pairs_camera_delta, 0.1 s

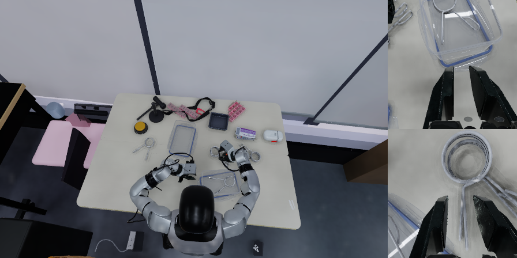R 155 155 1210, -51 17 84, 68 -52 52, 29. L 2 240 1095, 69 45 56, -16 86 -49, 18. Camera 1175, 1 -49 -87

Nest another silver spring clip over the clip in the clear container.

R: position x=-1 y=+5 z=+9 rotation rx=-0.2 ry=+0.2 rz=-0.1 grip=+1 | L: position x=+0 y=+0 z=+0 grip=+1
